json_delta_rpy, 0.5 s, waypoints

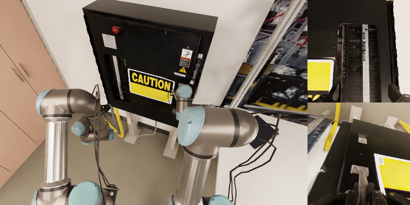R 685 -121 45, 65 -2 -76, 2 100 0, 20. L 646 418 -38, 96 -22 -18, 22 97 0, 87. Camera -122 9 868, 66 4 -75, 9 -100 3

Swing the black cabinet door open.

{"right": {"position": {"x": -38.4, "y": 14.7, "z": -1.0}, "rotation": {"roll": 0.0, "pitch": 0.1, "yaw": -3.1}, "grip": 0.00}, "left": {"position": {"x": -0.6, "y": 0.1, "z": 0.2}, "rotation": {"roll": -0.3, "pitch": 0.0, "yaw": -0.3}, "grip": 1.00}}
